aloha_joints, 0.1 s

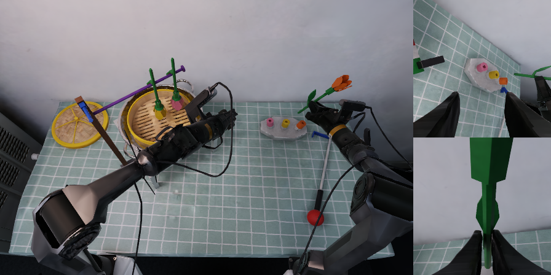R joints -23 107 -57 -59 -43 59, 496 -375 180, 93 22 -29, 12 -94 -33, 7. L joints -45 102 -84 15 23 -84, 383 -68 250, 64 -50 -59, 14 -67 73, 39. Camera -17 -15 849, 50 1 -87, 1 -100 0
[-0.790, 1.772, -1.466, 0.268, 0.393, -1.463, 0.39, -0.404, 1.864, -1.000, -1.022, -0.743, 1.031, 0.07]

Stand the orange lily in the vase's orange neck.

[-0.790, 1.772, -1.466, 0.269, 0.393, -1.463, 0.40, -0.448, 1.901, -1.027, -1.089, -0.756, 1.011, 0.00]
